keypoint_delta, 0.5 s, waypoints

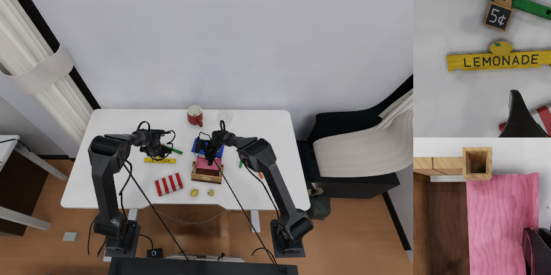R -2 1044 520, -25 97 2, 11 0 99, 5. L -239 981 503, 2 99 16, 100 -1 -7, 29. Camera 1090, -1 85 52, 100 1 0

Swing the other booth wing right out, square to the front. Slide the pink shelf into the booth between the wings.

R498500478499500490501499515 L500500500504500500495500500
